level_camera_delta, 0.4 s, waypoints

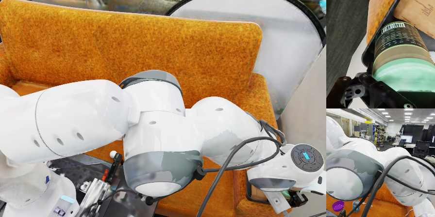R 439 822 274, 29 95 11, -31 -1 95, 83. Camera 1065, 0 79 61, 100 0 0

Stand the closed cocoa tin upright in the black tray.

R510505501500499497460
